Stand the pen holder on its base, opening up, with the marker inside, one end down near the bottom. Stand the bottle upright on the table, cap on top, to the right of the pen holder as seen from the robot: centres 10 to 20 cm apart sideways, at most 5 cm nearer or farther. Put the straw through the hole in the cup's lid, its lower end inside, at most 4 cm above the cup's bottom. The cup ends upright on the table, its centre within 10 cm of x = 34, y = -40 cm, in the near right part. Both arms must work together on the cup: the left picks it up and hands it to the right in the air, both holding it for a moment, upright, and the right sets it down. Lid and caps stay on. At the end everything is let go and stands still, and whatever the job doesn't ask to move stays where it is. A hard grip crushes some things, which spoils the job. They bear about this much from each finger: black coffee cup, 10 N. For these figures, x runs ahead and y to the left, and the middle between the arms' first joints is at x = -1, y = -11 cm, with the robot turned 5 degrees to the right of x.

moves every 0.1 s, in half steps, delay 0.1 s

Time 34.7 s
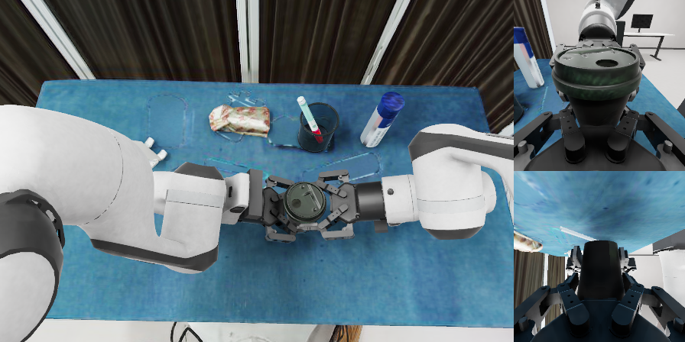C567 R523680306406534501499500400071e586561236 L530689305594534498498500400060e438565260

R500496497
R500496497
R500496497
R499494499
R499494499
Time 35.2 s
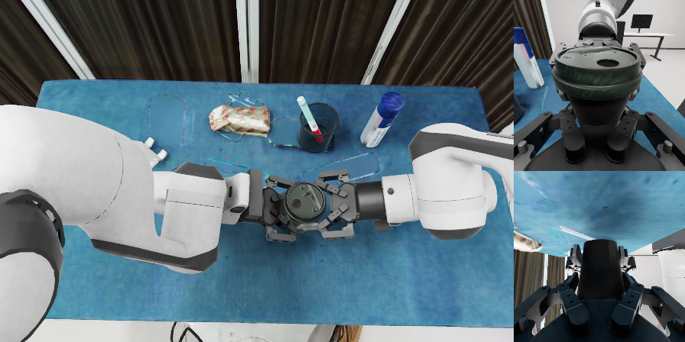C567 R523679305406534501499500400071e585561235 L530689305594534498498500400060e438565260

R500494500
R500496500
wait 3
R500496500
hold
hold
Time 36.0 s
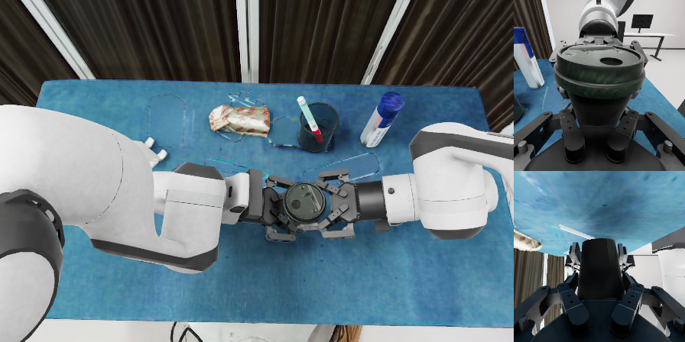C567 R523678305406534501499500400072e585560235 L530689305594534498498500400059e438565260

R500498500
R500498500
R500496500
hold
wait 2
